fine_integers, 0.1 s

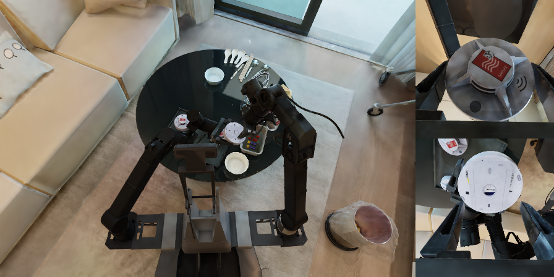R 320 -148 328, 7 32 -94, -100 8 -5, 70. L 327 -132 265, -46 -87 16, 87 -48 -12, 96. Camera -144 -14 1129, 47 -1 -88, -2 -100 0
31965,-14802,32795,-19399,20883,2751,6998,32663,-13207,26537,13807,9495,-17421,9564

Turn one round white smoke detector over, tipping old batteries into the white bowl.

31954,-14803,32792,-19396,20884,2751,6906,32657,-13199,26572,13813,9485,-17418,5426
